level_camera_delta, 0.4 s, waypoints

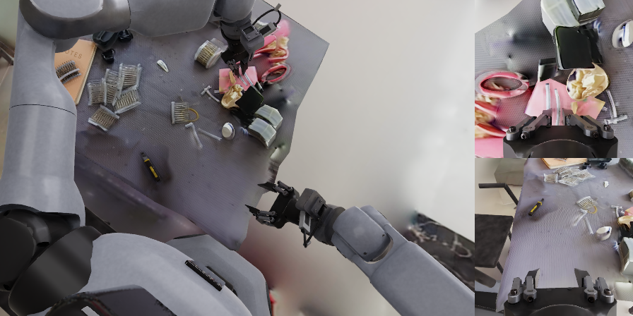R 41 870 157, -60 71 37, 53 0 85, 57. L 8 939 519, 5 100 -8, -85 0 -53, 16. Camera 970, 0 96 28, 100 0 0

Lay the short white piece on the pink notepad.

R500500500500500500501 L491467492499496500501
